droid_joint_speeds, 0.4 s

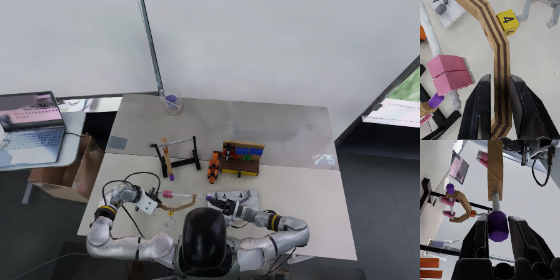R joints -46 -74 84 -29 -58 7 -37, 213 -7 160, 31 95 7, -34 4 94, 17. L joints -91 108 -105 -5 -33 -46 -64, 187 197 155, 1 -58 -82, -83 45 -33, 14. Camera -90 -17 1136, 51 2 -86, 4 -100 0

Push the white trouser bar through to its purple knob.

[-0.05, 0.10, 0.00, 0.07, 0.03, -0.04, 0.03, 1.00, 0.00, 0.00, 0.00, 0.00, 0.00, -0.01, 0.00, 1.00]
